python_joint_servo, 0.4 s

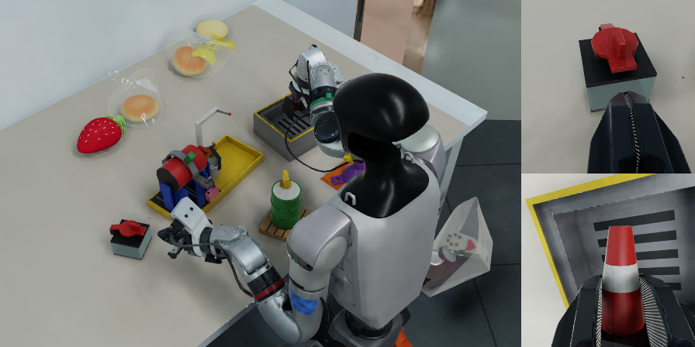R joints -86 5 -72 22 32 22 -85, 403 -216 102, 32 -16 -93, -90 25 -36, 22. L joints -3 10 10 -39 -28 53 34, 313 250 77, 88 35 -33, 37 -93 0, 0. Camera -424 649 1089, 52 -47 -72, -67 -74 0
right.servo_j([-1.501, 0.094, -1.257, 0.391, 0.566, 0.383, -1.482])
right.gripper.move(0.022)
left.servo_j([-0.061, 0.177, 0.174, -0.685, -0.486, 0.918, 0.602])
left.gripper.move(0.000)

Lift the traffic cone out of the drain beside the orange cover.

right.servo_j([-1.467, 0.113, -1.243, 0.128, 0.523, 0.824, -1.331])
right.gripper.move(0.010)
